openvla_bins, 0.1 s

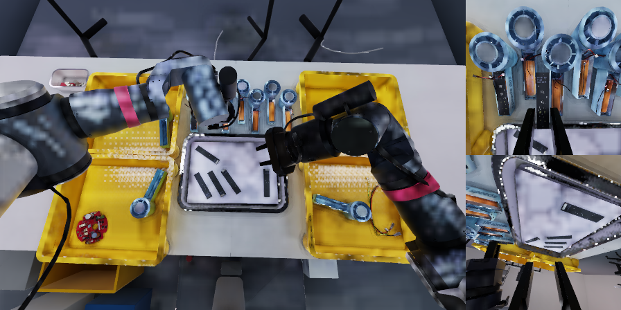R 81 3 517, -60 22 77, 23 97 -10, 29. L -56 -128 610, 1 -1 100, 100 2 -1, 19. Camera 622, 0 -28 -96

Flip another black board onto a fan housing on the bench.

131 134 134 143 136 95 161 128 128 128 128 128 128 0
